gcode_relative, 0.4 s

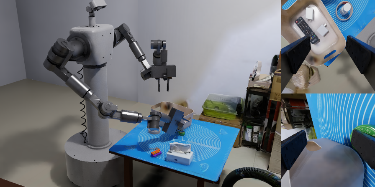R 628 62 61, 46 73 -51, -28 -42 -86, 71. L 444 161 267, 4 -12 -99, -85 -52 3, 56. Camera 941 -1679 931, -32 88 -34, 94 34 0

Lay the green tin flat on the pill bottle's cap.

T1 G91 G1 X-9.8 Y-14.3 Z0.3 A0.0 B0.0 C0.0 S71.6
T2 G91 G1 X0.0 Y0.0 Z0.0 A0.0 B0.0 C0.0 S55.8
